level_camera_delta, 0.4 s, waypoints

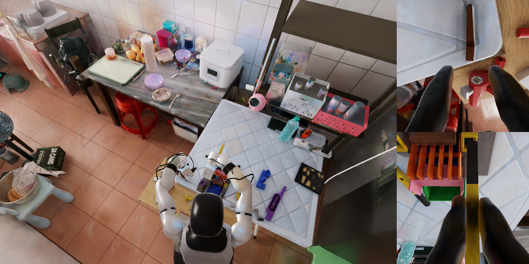R 107 1045 497, 8 98 20, -88 -3 47, 12. L -85 1123 501, -9 100 2, -75 -6 -66, 37. Camera 1199, 1 82 57, 100 -2 0

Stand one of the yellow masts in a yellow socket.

R504500502500500499488 L500501500500501501501
